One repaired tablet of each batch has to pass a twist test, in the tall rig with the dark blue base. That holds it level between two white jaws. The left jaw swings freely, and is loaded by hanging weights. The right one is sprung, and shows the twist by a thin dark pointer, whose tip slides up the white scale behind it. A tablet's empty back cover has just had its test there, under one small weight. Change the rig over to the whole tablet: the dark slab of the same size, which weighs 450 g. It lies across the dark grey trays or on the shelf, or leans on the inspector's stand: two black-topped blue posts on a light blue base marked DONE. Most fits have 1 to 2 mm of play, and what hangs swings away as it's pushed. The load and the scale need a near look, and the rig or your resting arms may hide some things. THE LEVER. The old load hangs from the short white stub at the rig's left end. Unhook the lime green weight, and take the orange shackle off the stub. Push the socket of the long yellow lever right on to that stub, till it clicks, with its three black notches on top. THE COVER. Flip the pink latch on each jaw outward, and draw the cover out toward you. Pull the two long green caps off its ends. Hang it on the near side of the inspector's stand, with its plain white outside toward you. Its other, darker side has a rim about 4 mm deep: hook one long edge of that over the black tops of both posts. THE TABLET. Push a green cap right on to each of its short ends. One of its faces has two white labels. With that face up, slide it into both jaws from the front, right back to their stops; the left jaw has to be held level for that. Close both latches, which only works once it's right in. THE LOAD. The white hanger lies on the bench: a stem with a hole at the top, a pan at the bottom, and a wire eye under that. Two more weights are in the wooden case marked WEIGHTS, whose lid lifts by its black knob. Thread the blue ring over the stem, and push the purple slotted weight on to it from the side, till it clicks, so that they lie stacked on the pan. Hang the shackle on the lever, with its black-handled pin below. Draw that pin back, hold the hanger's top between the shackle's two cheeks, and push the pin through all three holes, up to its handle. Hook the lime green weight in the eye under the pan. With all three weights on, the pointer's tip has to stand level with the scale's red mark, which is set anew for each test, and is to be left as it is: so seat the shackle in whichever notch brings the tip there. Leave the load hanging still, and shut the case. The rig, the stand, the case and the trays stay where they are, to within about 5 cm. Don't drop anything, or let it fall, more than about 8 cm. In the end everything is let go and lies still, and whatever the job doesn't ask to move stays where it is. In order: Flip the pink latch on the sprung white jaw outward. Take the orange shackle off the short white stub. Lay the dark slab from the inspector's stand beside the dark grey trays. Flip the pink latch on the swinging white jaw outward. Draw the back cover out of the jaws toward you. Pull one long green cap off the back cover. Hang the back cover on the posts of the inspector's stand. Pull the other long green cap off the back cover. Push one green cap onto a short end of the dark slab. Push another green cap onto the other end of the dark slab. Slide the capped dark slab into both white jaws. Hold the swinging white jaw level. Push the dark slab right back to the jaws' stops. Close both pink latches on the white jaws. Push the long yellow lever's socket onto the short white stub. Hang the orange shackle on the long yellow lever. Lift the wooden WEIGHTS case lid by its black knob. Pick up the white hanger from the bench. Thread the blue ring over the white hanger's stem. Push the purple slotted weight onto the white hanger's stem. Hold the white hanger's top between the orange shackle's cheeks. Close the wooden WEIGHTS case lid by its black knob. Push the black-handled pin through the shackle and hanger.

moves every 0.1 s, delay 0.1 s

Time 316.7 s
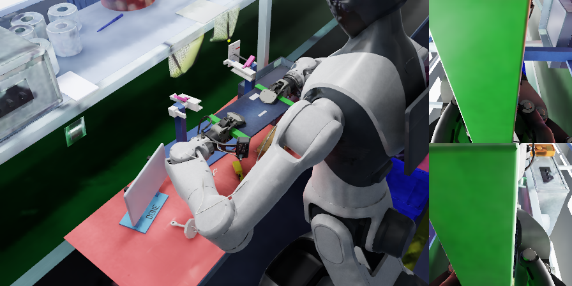C544 R538715519431501427498400500012e660706558 L519714500573497569502600503012e501695385

R501498501500500500489
R500498501500500500489
R500498501500501501493
R500498501500501501493
R499498502500500500493
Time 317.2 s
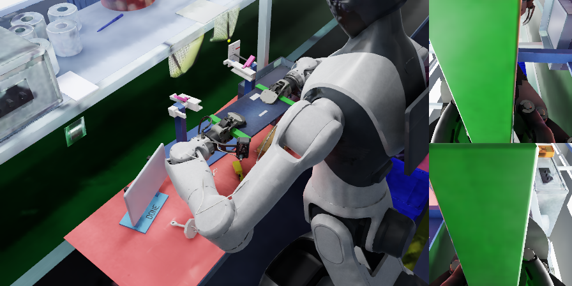C544 R539715518432501427498400500009e661706558 L520714499573496568503600503012e501695385

R499498502
R499499501
hold
hold
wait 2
L500500500500500500532
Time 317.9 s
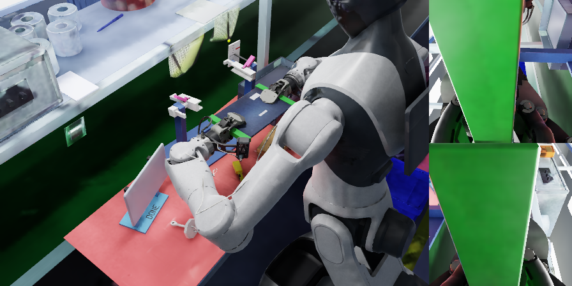C544 R539715519432501427498400500009e661706559 L519714499573496568503600503012e501695385

L500500500500500500532
L500500500500500500521
L500500500500500500505
hold
hold
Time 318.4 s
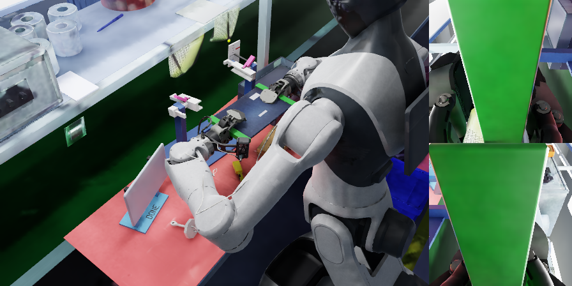C544 R539715519432501427498400500009e661706559 L519714499573496568502600503044e501694385

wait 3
L496500496
L492501491
L489502489
L489502489
L489501490
L489501490
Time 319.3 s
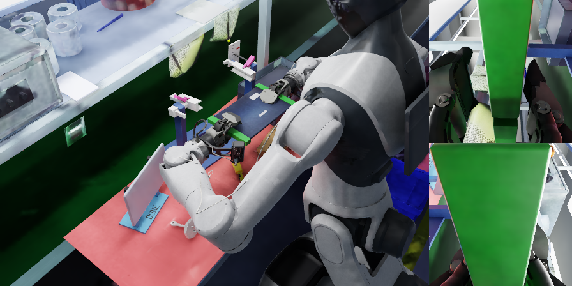C544 R539715519432501427498400500009e661706558 L515714495573496568502600503044e501693383

L489501489
L490501489
L494501493
L492500495
L489499494499500500500e495492499
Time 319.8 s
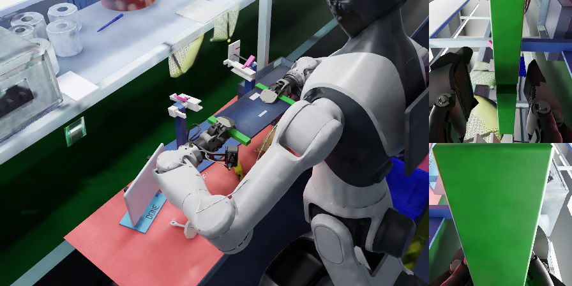C544 R539715519432501427498400500009e661706558 L511714491573496568502600503044e500691382

L486498493e494490499
L488499492499500500500
L488500493499499499500
L487499493
L487498493499500499500
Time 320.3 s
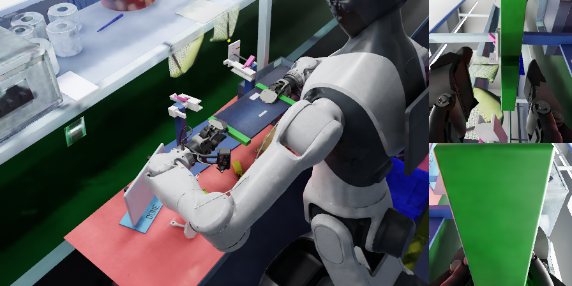C544 R539715519432501427498400500009e661706558 L505714488572497569503600502044e499688381

L488498494
R500499501 L487497497499499500500
R499498502500501501492 L486495499498499499500e494492502
R499498502 L485494500498499499500e493492503
R499499502 L486496500497499499500
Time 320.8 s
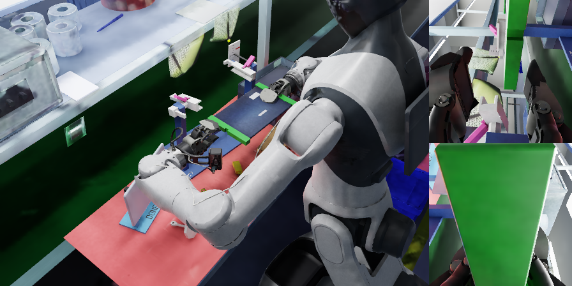C544 R539714519431501427499400500009e661706559 L498712486572497570505600500044e497686382

R499499502500501499492 L487496500
R499498502 L486495500498499499500
R499498503501501500493 L486495501498499498500
R499499503 L487495500499499498500
R499499502 L492496501
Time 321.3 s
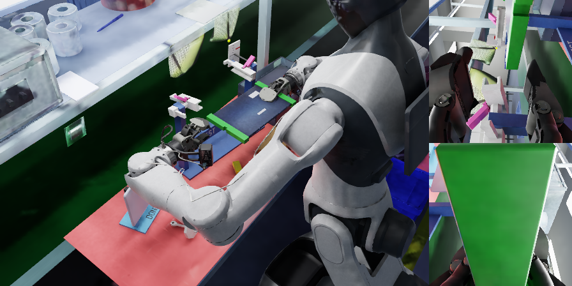C544 R538713520430501428499400500009e661706559 L490710485570499571507600495044e495685384

R499499502500501500492 L493497501499499499506
R499499502 L492496500499499499506e495495503
R500500502 L490496500499500499500e495494504
R500500502501501499492 L491497500
L492497500499499499500
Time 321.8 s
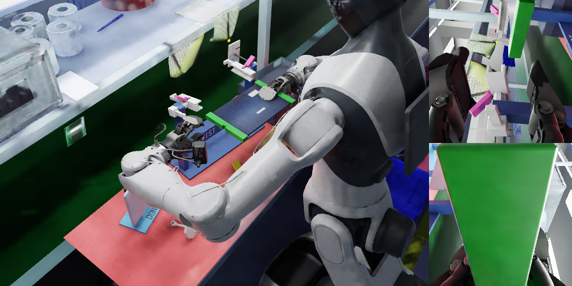C544 R538713520430500429499400500009e661706559 L486709485569499572509599493049e494684385

R500499501 L494498501
R500500501 L494498500499500499500
R499500502 L494498500
R499500502500501500492 L495499501499500500500
R500500502 L496499501e497495501
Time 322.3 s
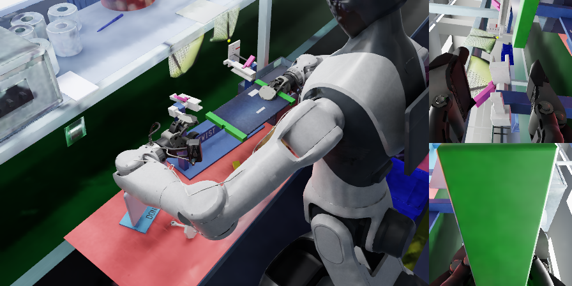C544 R538712520429501429498400500009e661705559 L482707485568499573510599492050e493683386

R500500501 L497499500499500499500
R500499501 L496499500
L496499500
L497498500
R500500501 L498499501499500499500
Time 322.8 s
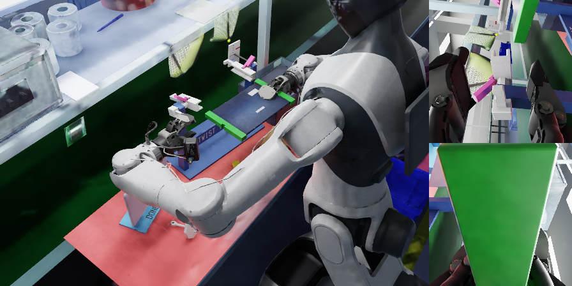C544 R537712521429501430499400500009e661705559 L480707486568500573511599490050e492682387

R500499501 L497499501
L497499500
R499499501500501500492 L497499500
L497499500499500499500e497495501
L497499501e497494501
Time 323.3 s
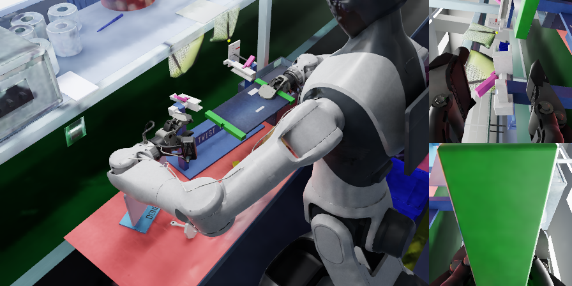C544 R537712521428501430499400500009e661705559 L478706486568500573512599489050e491682388

L497500500
hold
hold
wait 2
R499500501 L496501504499498500500
R499500501 L491502508499496500500
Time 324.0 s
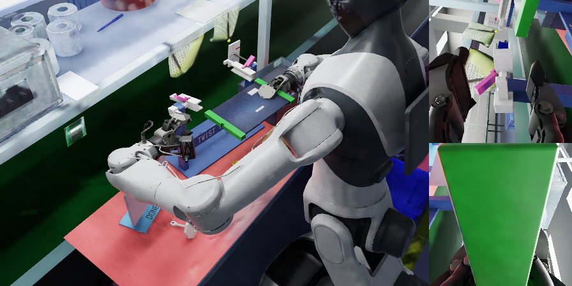C544 R537712521428501430498400500009e661705559 L477706486567500574512599488050e491681389

R498499502500500501492 L489503509498495500500
R498499502 L489504509498495500500
R498499502499500502492 L489504509498495500500
R498499501 L489504510498495500500
R497499501 L489504510498496500500
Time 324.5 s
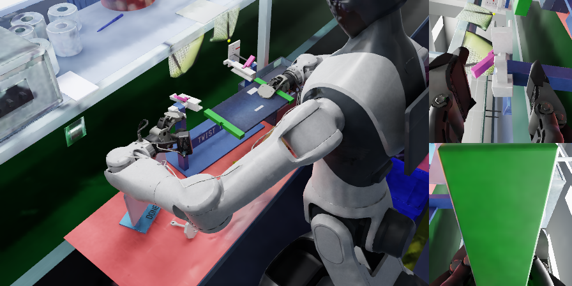C544 R536712522428500431500400500009e661705559 L471707490560503580513598486050e490682390

R498499501499499501492 L489504510498496500500
R498499501 L490503510498495500500
R497499501 L490503510498496500500
R498499500499499502493 L491504511498496500500
R498500500 L491504511499496500500
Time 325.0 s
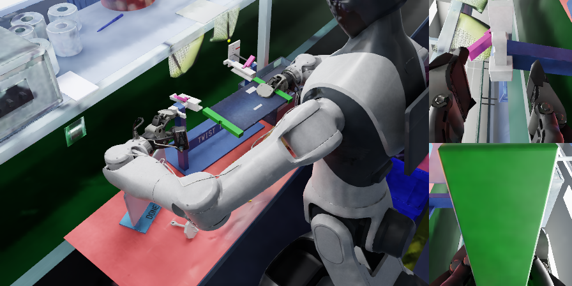C544 R535712523428499430501400501009e659706559 L466709495554506584515598484050e489683392

R498500500 L493503509499497500500
R498500500 L493503509498497500500
L493503508498497500500
R499500500499499501493 L494503507499497500500
L495502507499497500500
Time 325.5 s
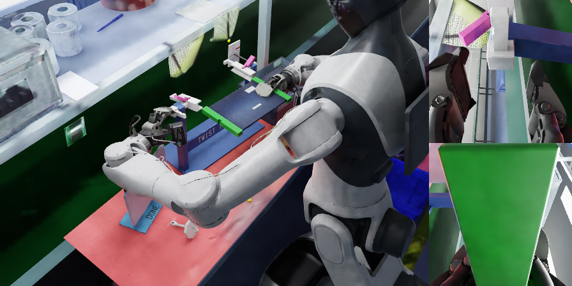C544 R535712524429497430502400502009e658707559 L462710499549508587515597482050e489683394

R498500499 L497502505
L501501505
L502501505e498497502
L503501506e498496502
L503501505
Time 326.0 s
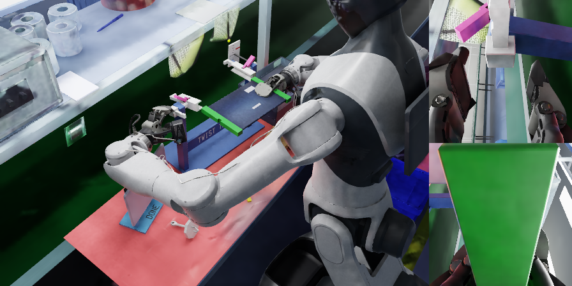C544 R534712524429496430502400503009e658707559 L461711502547508588516597482050e488683395

L502500504
L502500504
L502501505
L503501505
L503501505
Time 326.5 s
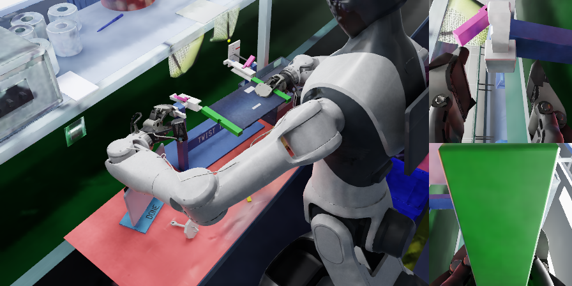C544 R534712524429496430503400503009e658708559 L462711504547509588516597482050e488683396

L503501505
L503501505
L503501504
L503501504
L503501505
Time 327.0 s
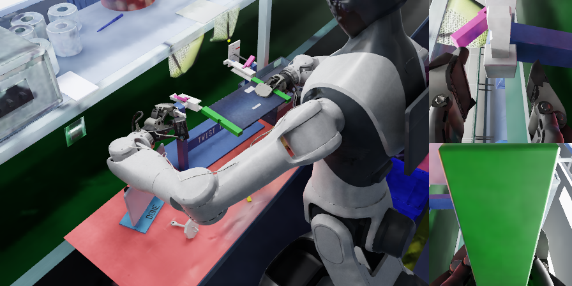C544 R534712524429496430503400503009e658708559 L463711506547509588516597482050e488684397

L502501505
L502500503500500500466
L501500501500500500466
L501501500500500500478
L500500500500500499486
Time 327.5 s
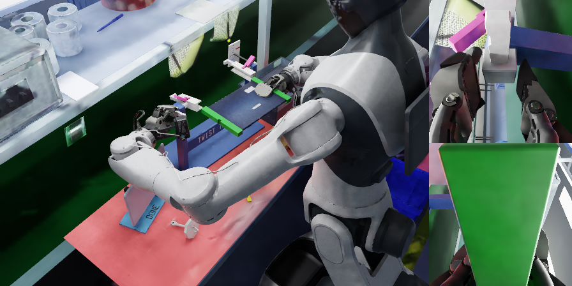C544 R534712524429496430503400503009e658708559 L463711507547509588516597482030e488684397

L500500500500500499486
L500500500500500500486
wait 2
L500500500505500505490
L500500500510500510490
L500500500512500511490
L500500500512500511490
L500500500507500506490
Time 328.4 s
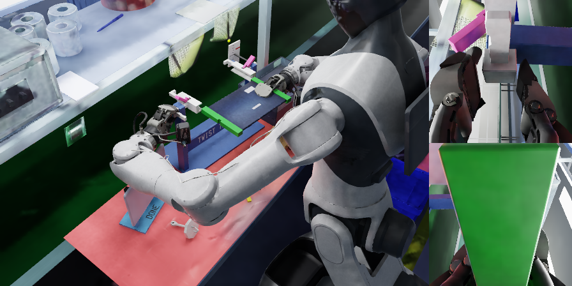C544 R534712524429496430503400503009e658708559 L463711507546503589505600494030e488686397

hold
hold
hold
R500500502
R499499503
R499499503
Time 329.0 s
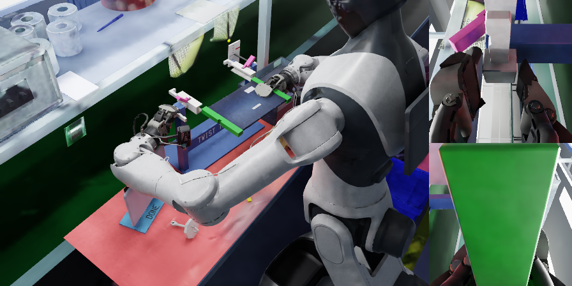C544 R534712524429496429503400502009e657708559 L463711507546500589500600500030e489687398

R498499503
R497499504
R497499504
R497499503
R497499503
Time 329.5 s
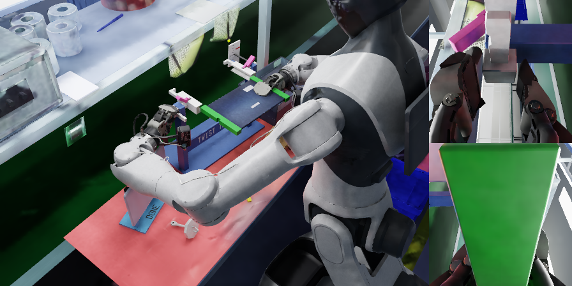C544 R533712526429496430503400502009e656708559 L463711507546500589500600500030e489687398

R498499502
R498500502
R498500502
R497500503
R497500503
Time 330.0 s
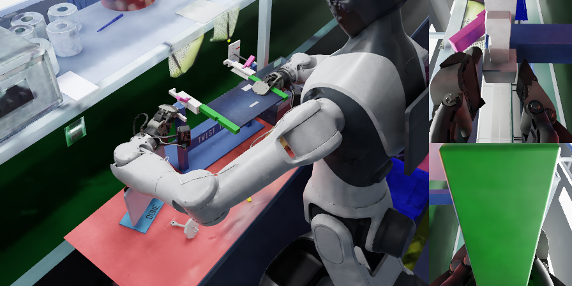C544 R532711527429496430503400502009e655708559 L463711507546500589500600500030e489687398

R497500503
R497500503
R497499503
R497499503
R497500503
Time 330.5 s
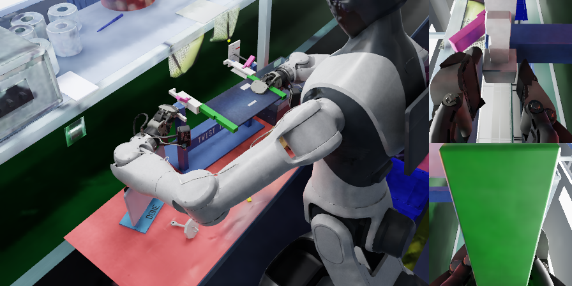C544 R531712528429496430503400502009e654708559 L463711507546500589500600500030e489687398

R497500503
R497500503
R497499503
R497499503
R497500503
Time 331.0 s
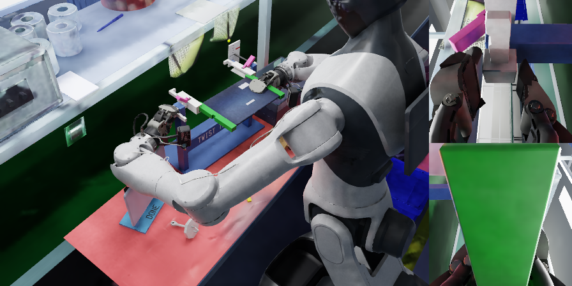C544 R530712529429496430503400502009e652709560 L463711507546500589500600500030e489687398

R497500503
R498499502
R498499502
R497500503
R497500503
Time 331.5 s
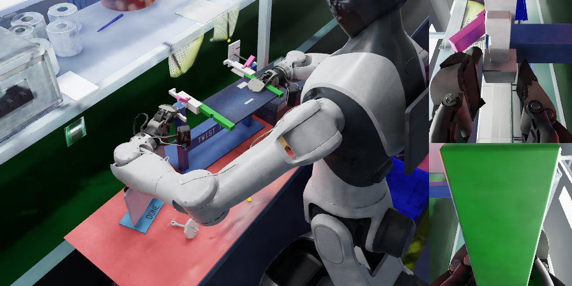C544 R528712531429496429503400502009e651709560 L463711507546500589500600500030e489687398

R497500503
R497499503
R497499503
R497500503
R497500504
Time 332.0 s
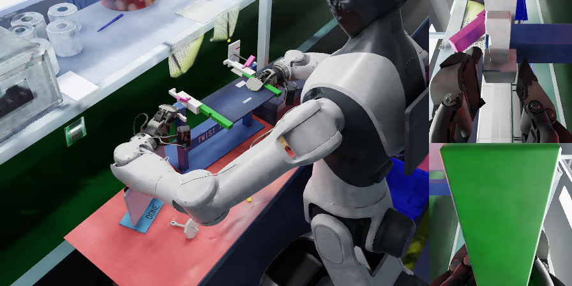C544 R527712532429496429503400502009e649709560 L463711507546500589500600500030e489687398

R497500504
R497499503
R498499502
R498500502
R497500503
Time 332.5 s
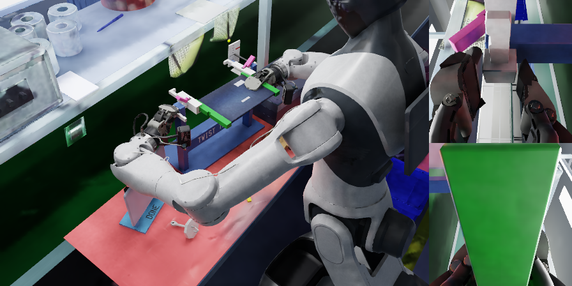C544 R526712533429496429503400502009e648709560 L463711507546500589500600500030e489687398

R497500503
R497499503
R497500503
R497500503
R497500503
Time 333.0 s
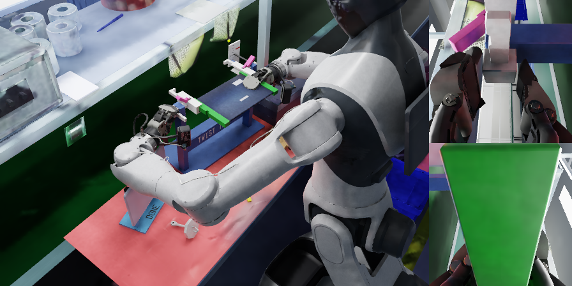C544 R525712535429496430503400503009e646710561 L463711507546500589500600500030e489687398

R497499503
R497500503
R497500503
R498500502
hold
